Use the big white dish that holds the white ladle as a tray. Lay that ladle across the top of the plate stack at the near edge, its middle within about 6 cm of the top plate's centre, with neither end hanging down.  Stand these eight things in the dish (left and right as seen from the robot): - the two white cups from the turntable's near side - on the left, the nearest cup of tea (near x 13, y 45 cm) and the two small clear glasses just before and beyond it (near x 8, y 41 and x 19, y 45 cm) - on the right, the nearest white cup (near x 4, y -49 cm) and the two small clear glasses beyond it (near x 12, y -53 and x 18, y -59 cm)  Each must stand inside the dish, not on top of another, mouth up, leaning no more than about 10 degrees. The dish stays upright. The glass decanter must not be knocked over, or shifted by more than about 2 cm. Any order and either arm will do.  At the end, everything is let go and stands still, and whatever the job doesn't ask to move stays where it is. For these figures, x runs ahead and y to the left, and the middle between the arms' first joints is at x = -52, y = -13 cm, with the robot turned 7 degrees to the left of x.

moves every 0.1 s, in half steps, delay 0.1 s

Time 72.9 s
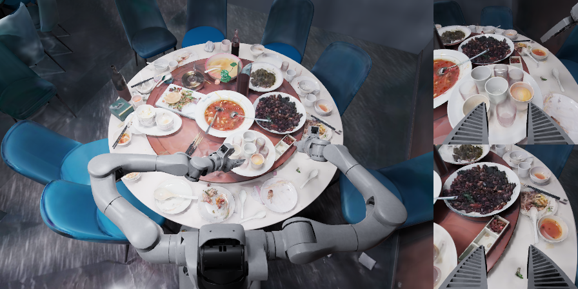C557 R613791437512579560598500481067e630712310 L528782414556564552568500427064e402695357

hold
hold
hold
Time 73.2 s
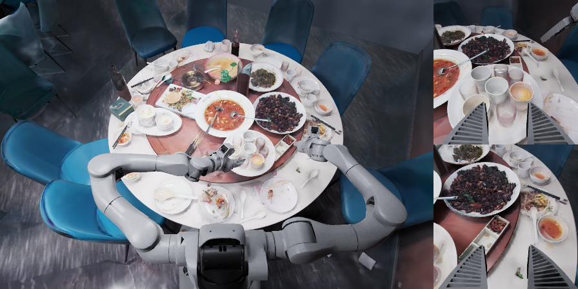C557 R613791437512579560598500481067e630712310 L528782414556564552568500427064e402695357

done
